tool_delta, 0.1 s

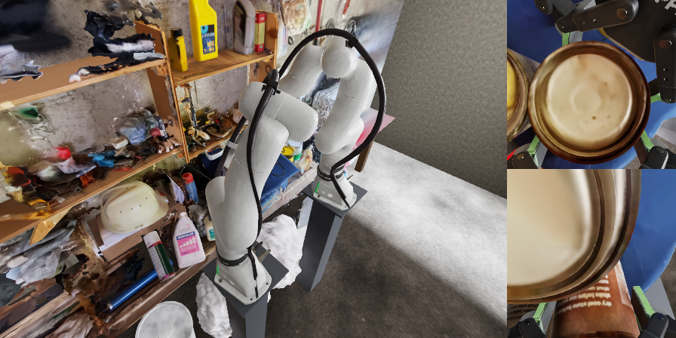R 24 908 1063, -28 94 -21, 85 14 -51, 86. L 10 908 1002, -11 86 49, 99 8 9, 86. Camera 976, 0 66 75, 100 0 0

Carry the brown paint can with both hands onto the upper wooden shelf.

R486514478498498500500 L521515476498503500500
